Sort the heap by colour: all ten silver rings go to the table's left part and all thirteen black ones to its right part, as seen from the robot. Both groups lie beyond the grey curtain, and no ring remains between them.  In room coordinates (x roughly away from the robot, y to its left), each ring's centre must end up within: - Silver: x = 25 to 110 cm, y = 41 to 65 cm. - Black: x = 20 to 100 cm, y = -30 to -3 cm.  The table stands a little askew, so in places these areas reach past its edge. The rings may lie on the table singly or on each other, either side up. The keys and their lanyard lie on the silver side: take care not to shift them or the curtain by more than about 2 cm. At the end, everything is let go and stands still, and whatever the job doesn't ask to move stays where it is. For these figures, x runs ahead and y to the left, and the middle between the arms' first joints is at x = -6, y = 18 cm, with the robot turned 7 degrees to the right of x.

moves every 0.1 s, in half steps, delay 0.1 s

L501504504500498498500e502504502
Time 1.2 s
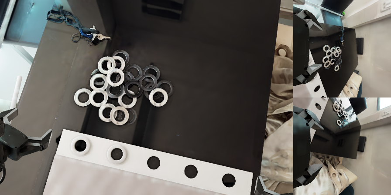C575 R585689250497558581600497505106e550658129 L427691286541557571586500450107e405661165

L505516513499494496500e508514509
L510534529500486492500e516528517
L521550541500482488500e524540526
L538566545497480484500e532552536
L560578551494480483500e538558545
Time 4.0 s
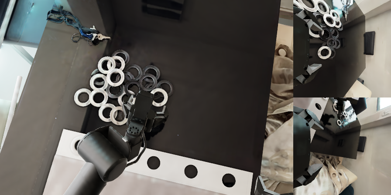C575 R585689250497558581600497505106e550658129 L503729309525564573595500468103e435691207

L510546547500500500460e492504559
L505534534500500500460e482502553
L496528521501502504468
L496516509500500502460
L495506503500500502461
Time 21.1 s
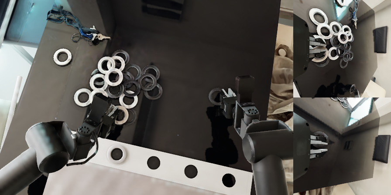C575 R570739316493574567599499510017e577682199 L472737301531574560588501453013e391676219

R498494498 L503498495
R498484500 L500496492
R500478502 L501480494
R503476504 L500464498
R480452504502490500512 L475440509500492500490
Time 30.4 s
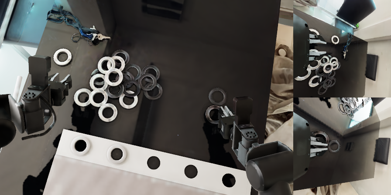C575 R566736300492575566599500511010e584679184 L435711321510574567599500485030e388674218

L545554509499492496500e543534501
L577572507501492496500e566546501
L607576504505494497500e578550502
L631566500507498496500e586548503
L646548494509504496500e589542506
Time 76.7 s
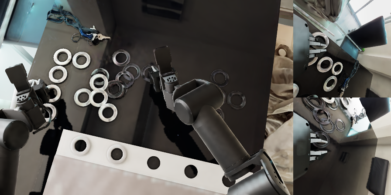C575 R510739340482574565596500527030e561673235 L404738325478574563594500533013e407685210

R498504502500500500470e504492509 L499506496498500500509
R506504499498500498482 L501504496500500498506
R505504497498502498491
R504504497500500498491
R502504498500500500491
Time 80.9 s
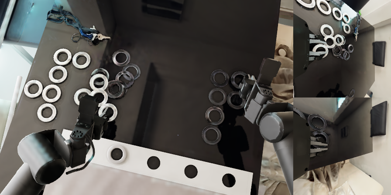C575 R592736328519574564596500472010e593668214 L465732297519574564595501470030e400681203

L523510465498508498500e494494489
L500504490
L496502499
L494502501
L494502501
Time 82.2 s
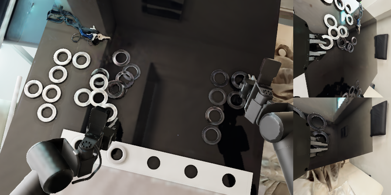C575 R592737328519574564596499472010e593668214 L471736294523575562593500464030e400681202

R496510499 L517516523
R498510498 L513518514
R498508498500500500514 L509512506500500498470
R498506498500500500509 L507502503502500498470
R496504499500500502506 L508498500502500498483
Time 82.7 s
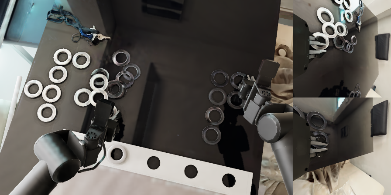C575 R592739328519574564596499472015e592669214 L473740299523574563593500464016e403683207

R498504498 L505500497500500500488
R497502496 L504500497500500500488
R498502498 L504498499500500500488
R498492498 L509496492
R500484500 L512494487
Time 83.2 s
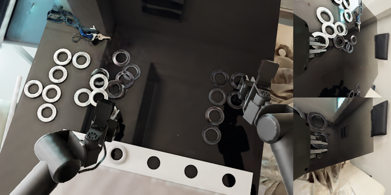C575 R591739328519574565596500472018e592669214 L473740299524574563593501464013e403683207

R502480500 L508480490
R504480499 L503466495
R480452500500490500512 L480440504500490498490
R457426501500482500512 L457422507500480498490
R432416506502472500508 L429420515502472500490
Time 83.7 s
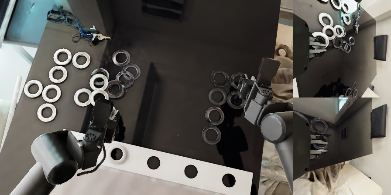C575 R588732327516575564597500476025e594667213 L472731297521575563595500468013e405684205

R415424503502466500500 L411430516502466500490
R404430499502464500500 L403434516502462500490
R404432499502464498500 L403434514502464500490
R445458501500480498500 L443460510502478500490e503500495
R486484503 L479486506502492500490e487496505
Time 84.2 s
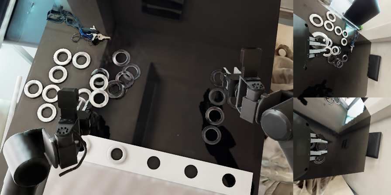C575 R567714328497574567600500504029e598662215 L451714301502574567600500496013e411684198

hold
hold
hold
L473516510498494500490e498498498
L408550531496472499490e498498492
L329584544496450499490e500494482
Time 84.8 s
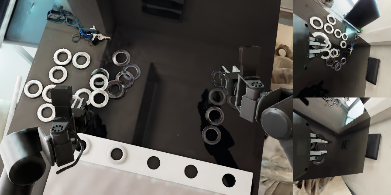C575 R566713328497574567600500505029e598661216 L445715303499574567600499503013e409684197

L280602531498440500490e503494475
L280592505500444502490e505494473
L346562487498464502490e504496481
L436528487498484502490e504498491
L489506496
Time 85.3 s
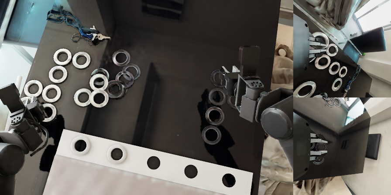C575 R566713328497575567600500505029e598661216 L401734308472574561591500541013e409683193

L504502497
L501502496
L502502498
hold
hold
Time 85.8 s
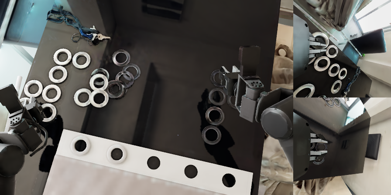C575 R566713328497575567600500505029e598661216 L400735308471574561591500542013e409682193

hold
L500512500
L500526500
L504526499e476490501
L504518497e470488502
L496508499498504502514
L498502498498502500509
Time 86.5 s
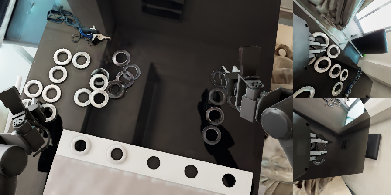C575 R566713328497575567600500505029e598661216 L401739308471574561590500543014e407681193

L498498502500502500506
L496498503
L496498503
L496498503
L498482500
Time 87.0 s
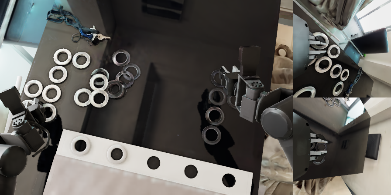C575 R566713328497575567600500505029e598661216 L401739308472574561591500542021e406681193

L498468500
L520440510502508502509
L542422516500518502509e462486516
L569418527502528500506e455488532
L582426532502534502500
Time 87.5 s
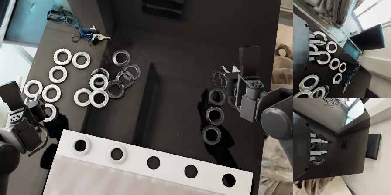C575 R566713328497575567600500505029e598661216 L407727309478575562594500534029e402680196

L592430532502536500500
L593428534504536499500
L552454524504520501500
L517482511502506502500
hold
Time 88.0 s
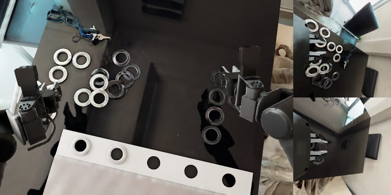C575 R566713328497575567600500505029e598661216 L425713315493574567599500510030e397680206

hold
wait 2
L510504500500504500500e498498500
L537520501500514500500e496498503
L571542496500524500500e497498505
L599558484500534500500e497498505
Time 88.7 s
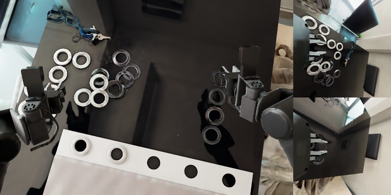C575 R566713328497575567600500505029e598661216 L430716315498574567600501503030e396679207

L616566470500542498500e495498503
L619568455498546498500e495496503
L609564443496544501500e495496503
L589552445496536501500e496498503
L555532462498524500500e498498500
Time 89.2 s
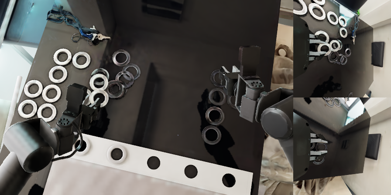C575 R566713328497575567600500505029e598661216 L457731306522574564594500467030e395679208

L521512485500510500500e498498500
L504502497
hold
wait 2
L511516524
L520530549
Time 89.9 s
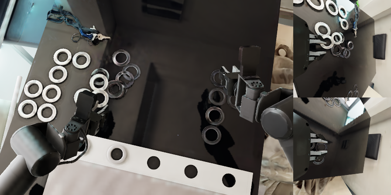C575 R566713328497575567600500505029e598661216 L462734304527574561592500460030e395679209

L524520546
L517514525
L513518514
L509512506500498498470
L509502502500500498470
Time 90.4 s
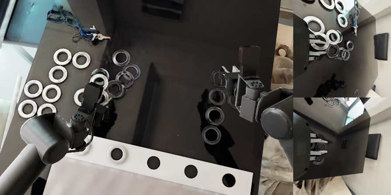C575 R566713328497575567600500505029e598661216 L465740311526574562592501460024e399682215

L506498501500500498483
L506500499500500498488
L506500499500500498488
L504500499500500498488
L504484499
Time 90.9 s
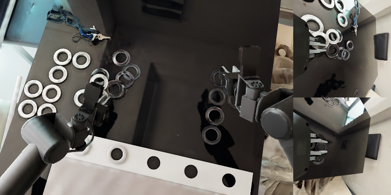C575 R566713328497575567600500505029e598661216 L465740311527574561592501460014e399682216

L504468499
L482438514502490500490
L463420526502480500490
L439418541502472498490
L425426550502466498490
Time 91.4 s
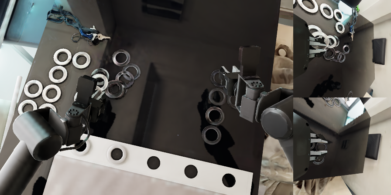C575 R566713328497575567600500505029e598661216 L460728314521575563595500468014e401683216

L415426554504464499490
L417426554504464499490
L450454535504478499490
L487480515504494497490e498498511
Le490496502
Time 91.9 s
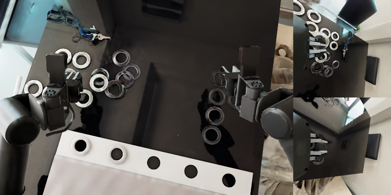C575 R566713328497575567600500505029e598661216 L444714324505574567600500493014e410687219

L496502499
L496502501
L496502501
hold
hold
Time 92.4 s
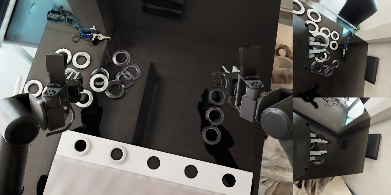C575 R566713328497575567600500505029e598661216 L444714324505574567600500493014e409686219

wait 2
L489504508500494500490e505502505
L462518532500480498490e515504511
L429534562501464496490e525508521
L405550573501452496490e533508530
L393562567499446496490e537508533
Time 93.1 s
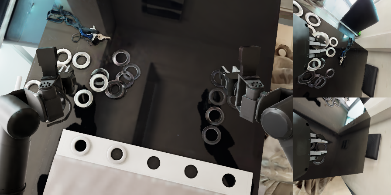C575 R566713328497575567600500505029e598661216 L432719332493573567599500511014e411687222

L395568554498448498490e538508535
L410566537498456498490e536506533
L433556522498466498490e532504526
L466536511498478498490e522502516
L493514506500492498490e512502508
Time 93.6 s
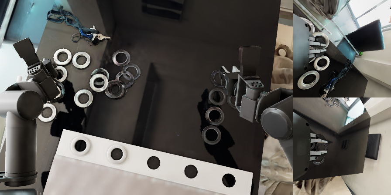C575 R566713328497575567600500505029e598661216 L408734343467574559588501548014e418688229

L504504501
L508502500
L508502500
L508502500
L508502500
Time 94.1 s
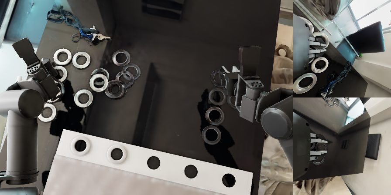C575 R566713328497575567600500505029e598661216 L407735343466574558587501550014e419688230

L504500501
hold
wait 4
L500514500
L500526500
L502524498
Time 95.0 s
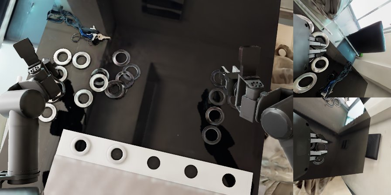C575 R566713328497575567600500505029e598661216 L407737344467574558587500550014e420688230

L501516496e477494499
L502508498500500500514e475494499
L491504498499500504509
L494500499498500502506
L492498500
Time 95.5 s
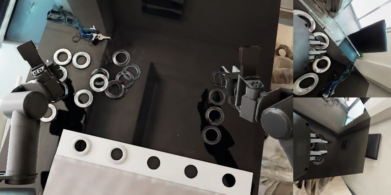C575 R566713328497575567600500505029e598661216 L409740343467575558587499550022e418688230

L492496500
L490496500
L494482501
L496466501
L520440498502508500508
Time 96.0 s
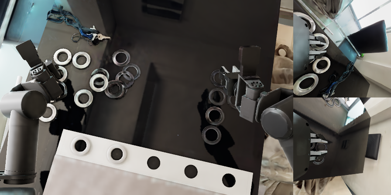C575 R566713328497575567600500505029e598661216 L408738343467575557587500550022e417688230

L542420493502518500508
L567420488502528502506e466492493
L580428483502532502500e462490496
L592436479500536502500
L592436481500536502500
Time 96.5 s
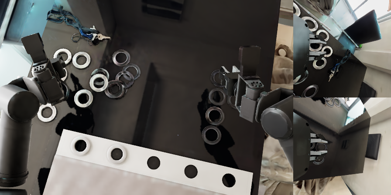C575 R566713328497575567600500505029e598661216 L424720340480575563595500531030e412686229

L551458491502522502500
L515482501502506502500
hold
hold
hold
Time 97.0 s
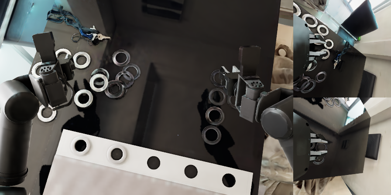C575 R566713328497575567600500505029e598661216 L432713338487574566598501519030e409685230

hold
L506504501502504500500e491498498
L518512500504514499500e466488495
L530524496505528503500e437476493
L541542483505540505500e418464490
L550560463501546506500e410452490
L549574439495550505500e412444492
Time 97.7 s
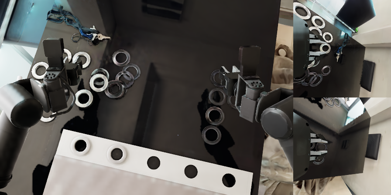C575 R566713328497575567600500505029e598661216 L441718337503571571600499496030e399680229

L540576426493548504500e423444493
L524566428493538504500e440450494
L509546447493524504500e463466498
L501522475496510503500e485486499
L497506495
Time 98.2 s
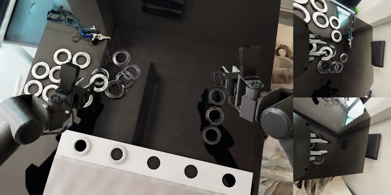C575 R566713328497575567600500505029e598661216 L449732323524574563593500464030e384669228

L498502498
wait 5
L509516523
L518530549
L523520544
L517514525
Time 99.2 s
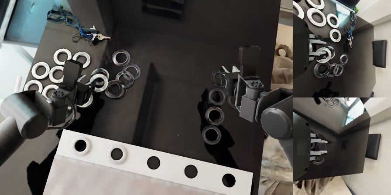C575 R566713328497575567600500505029e598661216 L450736329524574563593501463030e386671231

L513518514
L511512506500500498470
L511502502499500496470
L509498502500500498483
L506498501500500498488
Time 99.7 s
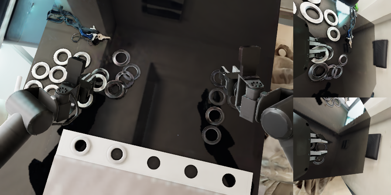C575 R566713328497575567600500505029e598661216 L451739331524574562593501463013e389673234

L506498501500498498488
L506500501500498498488
L506484501
L502468500
L482438514502492500490
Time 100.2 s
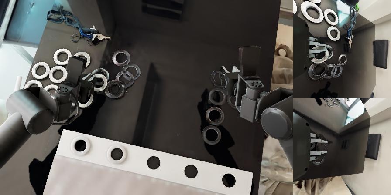C575 R566713328497575567600500505029e598661216 L452737331524575562593500464013e389673234

L454422524502482502490
L428418539502472502490
L416428546502468502490
L410430549502468502490
L412428549502470500490
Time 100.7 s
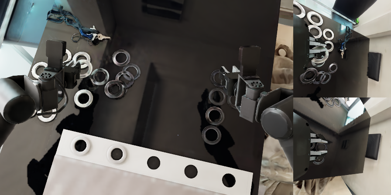C575 R566713328497575567600500505029e598661216 L438720338511575566599500484013e387671235

L447456531502482500490
L480484512
hold
hold
L484506511500496500490e503502504
L447526538502486500490e514510507
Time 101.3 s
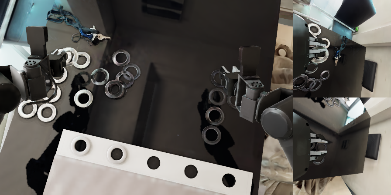C575 R566713328497575567600500505029e598661216 L429713343504574567600500495013e387670237

L407552562504474499490e529520510
L384576561502468498490e538526515
L387588546498470498490e542524516
L409582525496478499490e538520517
L447556511496486499490e525514511
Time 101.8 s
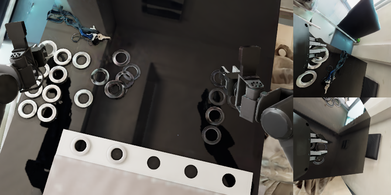C575 R566713328497575567600500505029e598661216 L404730356489573567599500516013e394674239

L480522504498494498490e511506506
hold
hold
hold
hold
hold
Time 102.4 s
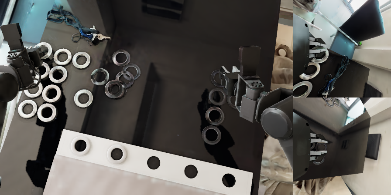C575 R566713328497575567600500505029e597662217 L399734357487574565598500520013e397676241

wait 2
R476510505500494502500e493504506
R413532514499480506500e471516526
R330558519500462508500e442526553
R262568513500444508500e417528572
R225566494499432504500e399522582
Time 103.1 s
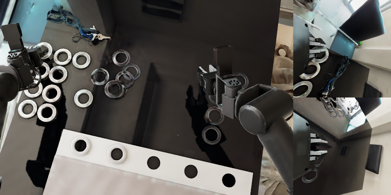C575 R542722331480574565597504525029e590665223 L400734357487574565598500520013e397676241

R225554473502428500500e392512582
R256540457503430495500e398502570
R317530452504442491500e415496552
R393516469505464493500e447494531
R461508488501486496500e480496512
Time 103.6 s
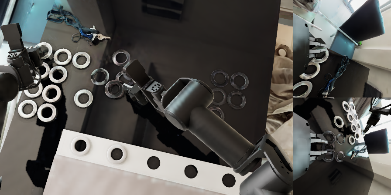C575 R483732323449574545567501574029e566667240 L400734357487574565598500520013e397676241

hold
hold
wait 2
R479510517 L500512500
R458522535 L500524500
R461516527 L499524496
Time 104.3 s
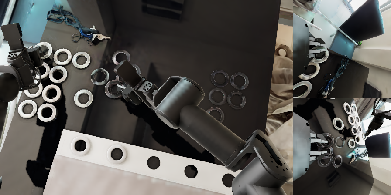C575 R478735324449574543565500576029e561667243 L400735357487574566598500520013e397676241

R482516514 L499516496
R492520510 L498512498
R495512505500500500470 L500510498500500500514
R498504500500500500470 L500506498500500500509
R500500500500500500483 L500504498500498500506
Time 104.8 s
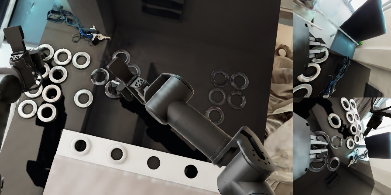C575 R473738328449574543565500576014e553666245 L400738357487574566598500520018e398676241

R500500500500500500491 L500504498
R500500500500500500491 L499504496
R500500500500500500491 L498502498
R500484500 L498486498
R500468500 L498470500
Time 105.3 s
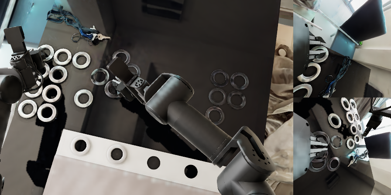C575 R473738327449575543565500576010e555666245 L400738356487574566598499521021e397676240

R522438497502510502491 L519440494500510502509
R543420493502520502491e564490493 L536418486500520502509
R568422484500526502491e573498479 L557416480502528502506
R586428480502530500491 L572424473503532504500
R591434475500534502491 L583432468500536502500
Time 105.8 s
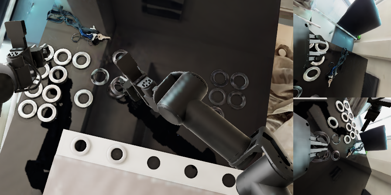C575 R484722325457575551576499565010e565665242 L411723352497575566600499505029e393674239

R588436472498534502491 L584430470502536502500
R552460485500520502491 L545456482502520502500
R514488497 L511486494500506502500
L496498499
L496496501
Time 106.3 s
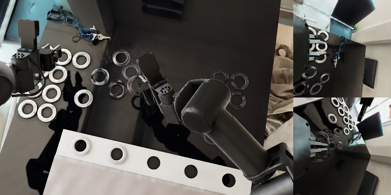C575 R498712321467574558586499550010e574669234 L424713348510574566599499487029e390672238

L496496503
L496496501
L496498501
hold
hold
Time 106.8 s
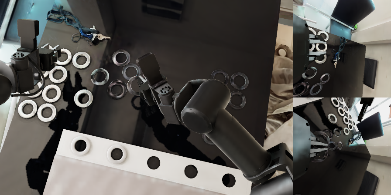C575 R498712321467574558586500550010e575669233 L424713348509574566599500487029e390671238

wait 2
R518508498498506502491e510504488
R568536492496518509491e531516455
R637572480490534512491e561524410
R701598456488548511491e580518373
R739600430491552506491e590502351
R754588407495550497491e590476343
